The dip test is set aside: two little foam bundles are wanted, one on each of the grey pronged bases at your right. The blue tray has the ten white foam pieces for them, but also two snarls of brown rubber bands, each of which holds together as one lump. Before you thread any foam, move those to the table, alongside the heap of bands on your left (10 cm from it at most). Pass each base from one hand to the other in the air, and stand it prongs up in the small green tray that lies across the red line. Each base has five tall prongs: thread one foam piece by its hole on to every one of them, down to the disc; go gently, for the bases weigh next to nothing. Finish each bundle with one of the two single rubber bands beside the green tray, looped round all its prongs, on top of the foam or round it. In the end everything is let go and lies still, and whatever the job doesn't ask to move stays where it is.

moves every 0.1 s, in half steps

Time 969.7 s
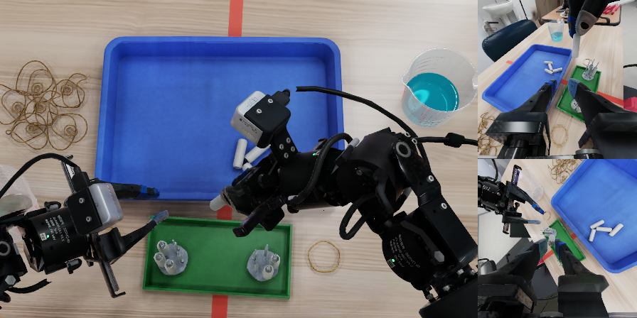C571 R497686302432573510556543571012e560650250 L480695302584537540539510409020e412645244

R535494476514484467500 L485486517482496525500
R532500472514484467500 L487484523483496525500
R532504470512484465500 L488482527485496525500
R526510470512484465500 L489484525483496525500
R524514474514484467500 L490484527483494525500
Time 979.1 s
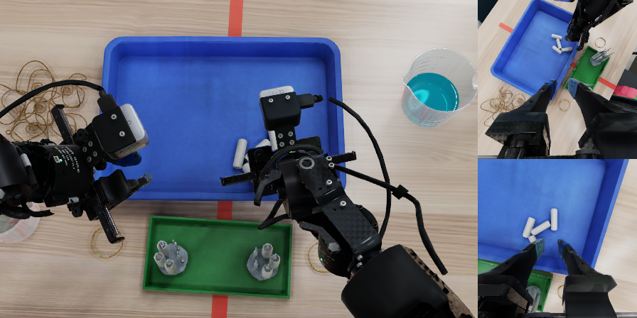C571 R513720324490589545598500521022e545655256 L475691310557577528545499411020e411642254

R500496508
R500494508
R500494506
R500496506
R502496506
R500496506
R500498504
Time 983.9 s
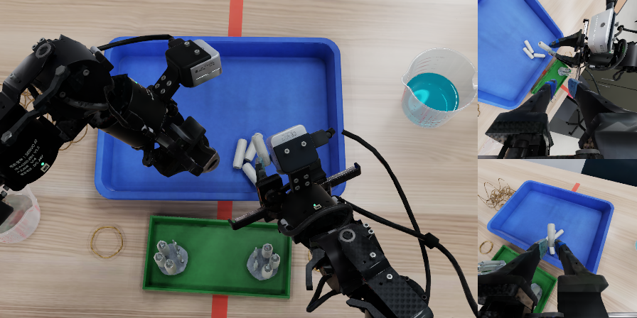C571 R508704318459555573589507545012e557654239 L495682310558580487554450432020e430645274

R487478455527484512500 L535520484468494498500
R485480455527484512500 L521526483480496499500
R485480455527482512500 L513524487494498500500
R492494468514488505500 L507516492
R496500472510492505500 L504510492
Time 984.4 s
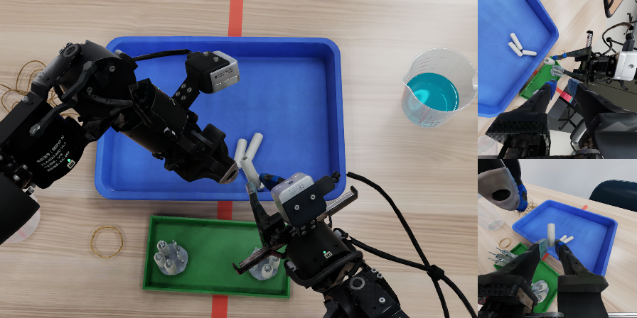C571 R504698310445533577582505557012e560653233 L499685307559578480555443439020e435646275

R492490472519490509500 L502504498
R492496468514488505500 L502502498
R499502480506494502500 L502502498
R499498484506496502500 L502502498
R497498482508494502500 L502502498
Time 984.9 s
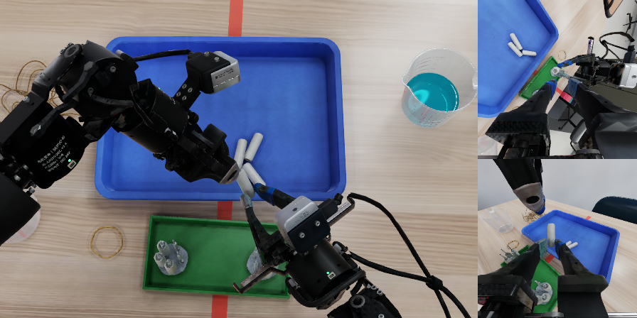C571 R502696306439521577579503561012e560652231 L499685307559578480555443439020e435646275

R495500480508492502500
R497500482508494504500
R497500482508494504500
R495502480506494502500
R495502484504496502500
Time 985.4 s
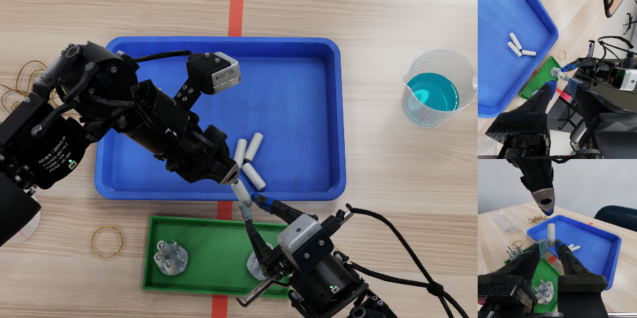C571 R502694303435512575576500565012e560652231 L499686307559578480555443439020e435646275

R497502490
R498502494
R498502496
R498504496
R498502496
R498502496
hold
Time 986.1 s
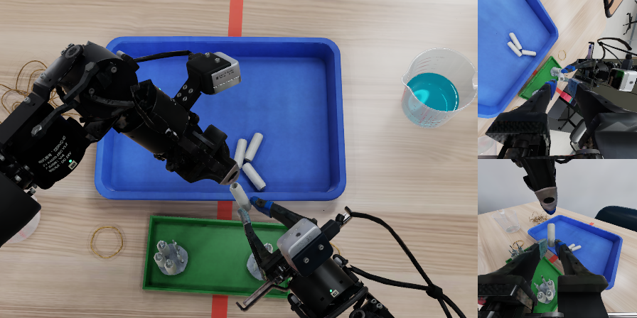C571 R501695302435512575575500566012e560653230 L499686307559578480555443439020e435646275

hold
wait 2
L504508496
L508514494498502502500
L510516493
L506510498
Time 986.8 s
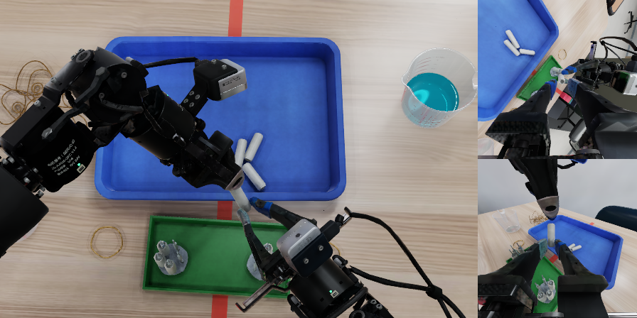C571 R501695302435512575575500566012e560653230 L501688306558578478555442440020e436647275

L504508498
L504510494
L506512492
L506510494
L506506496
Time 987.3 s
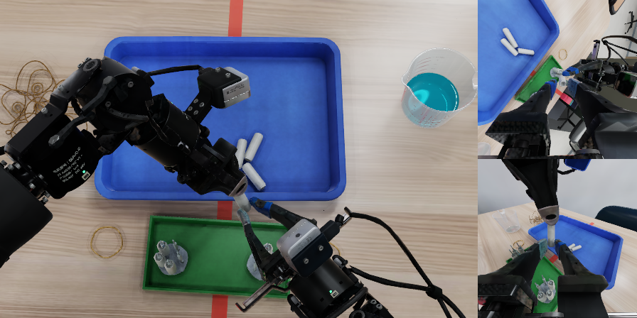C571 R501695302435512575575500566012e560653230 L502690305558579479556443440020e437648274

L502502500
hold
hold
L500498500500500498488
L500498500500500498488
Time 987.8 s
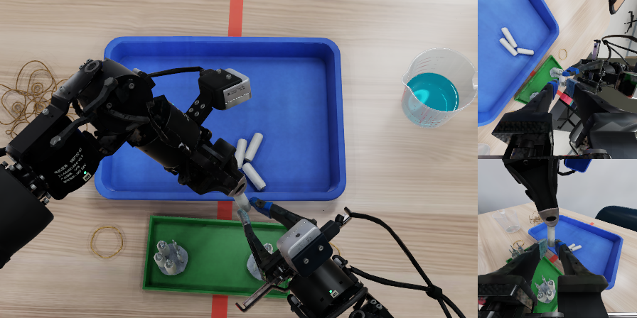C571 R501695302435512575575500566012e560653230 L502691304558578478555442440013e437648274

L500498502500500500495
hold
hold
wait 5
R500500500500500500511
R500500500500500500511
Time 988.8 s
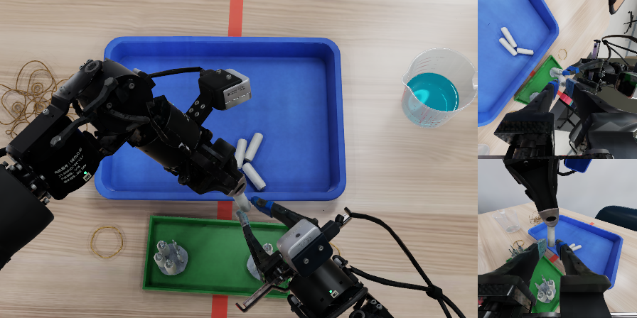C571 R501695302435512575575500566018e560652230 L502691304558578478555442440012e437648274

R500500500500500500507
hold
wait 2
R509498489 L496490504
R519496479 L491482509
R529502482485502491500 L476470507514508507500
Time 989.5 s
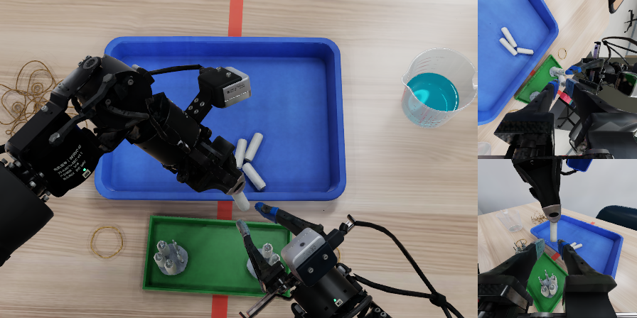C571 R502695299434512574575501567022e561652229 L501690305558578477555442440012e437648275

R532506492471504484500 L466462504527516512500
R523506515469506482500 L457472491531520516500
R512510529469506480500 L456484475531520518500
R504510540469506482500 L456496463529520518500
R505506546471506482500 L459506454527520516500
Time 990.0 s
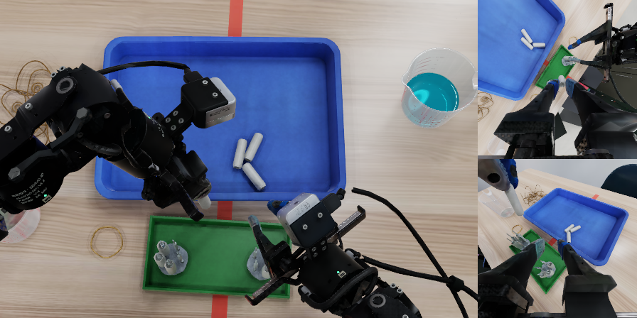C571 R506700302442547566578509562022e566648231 L490684301543590493550470418012e426644272

R503508544471506482500 L461516454527518516500e449476479
R497508542471506482500 L465522456529520516500e453474481
R497510542471506482500 L470532466529522518500
R495510542471506484500 L480540471527520516500
R498514540469508482500 L491546477513512511500
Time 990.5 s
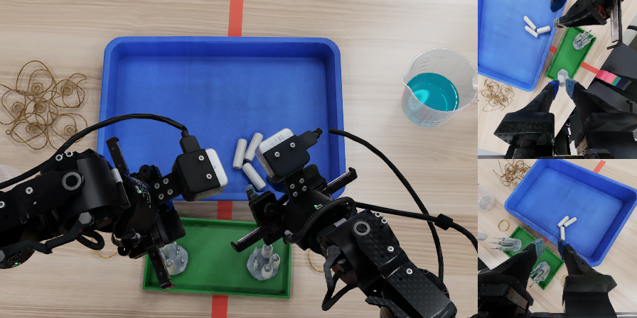C571 R506704311455573551582512555022e561651243 L483692294529595511538499407012e418642267

R496518536467508482500 L497542484
R496520536467506482500 L498524498
R496522534469506480500 L498510496
R498524532469508480500 L502502496
R498526528467506482500 L500502496
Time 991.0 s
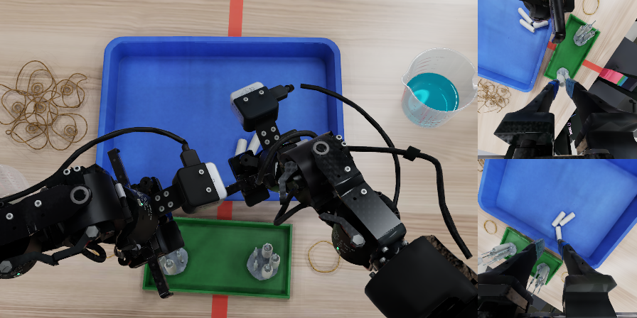C571 R504710317471592527587513547022e549652259 L482696293528595512538500407012e418643266

R501514518479504489500
R503514512483504489500
R502522506479504487500 Le502508492
R499518510479504489500 Le502508492
R500510508488504493500
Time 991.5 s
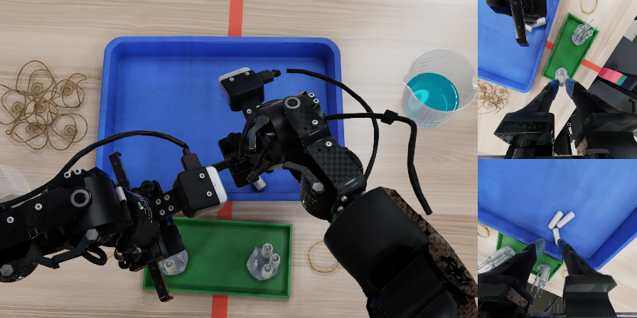C571 R503715320480597513590513543022e540649268 L482697292528595511537500407012e418643265

R504510504496502496500
R504512502
R502512504
R500512504
R500510504
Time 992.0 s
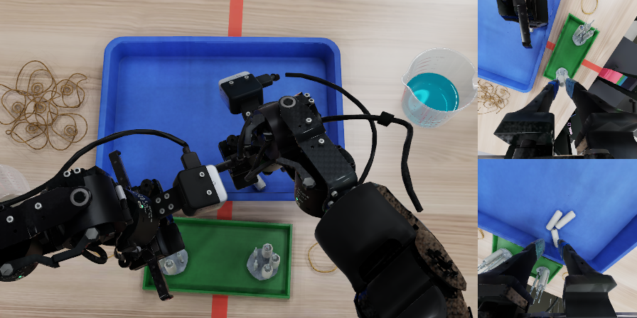C571 R503719319481598511590513542022e537649269 L482697293528595511537500407012e419643265

R502504504
R502498504
R500496506
R500496506
R500498504
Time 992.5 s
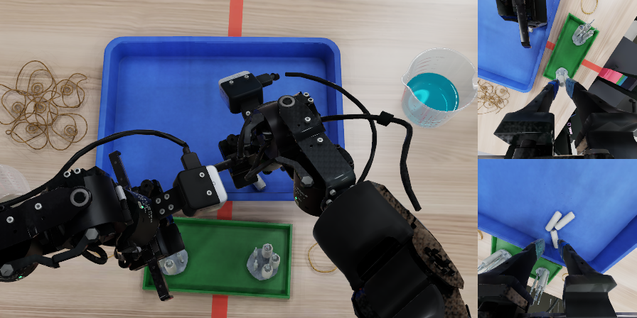C571 R503719320482598511590512542022e537649269 L482697293528595511537500407012e419644265

hold
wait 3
R500504504 L500502500
R500510506 L500504500
R500514506 L500506500
R500510504 L500506500
